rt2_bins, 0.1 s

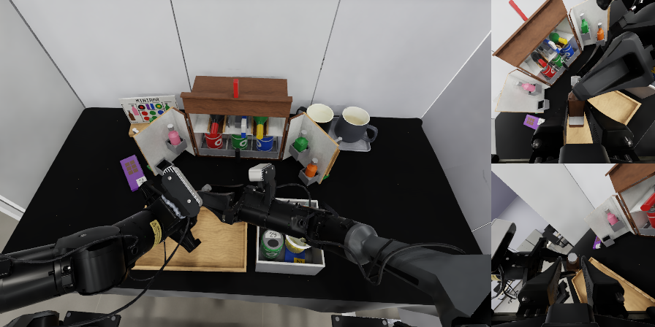R 254 29 197, 33 94 -8, 67 -29 -68, 34. L 242 66 180, 67 -29 -68, -66 -65 -37, 26. Camera 21 -49 638, 57 1 -82, 2 -100 0

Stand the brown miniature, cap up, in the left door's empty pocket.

0 128 128 128 128 128 128 166 128 128 128 128 128 128 205
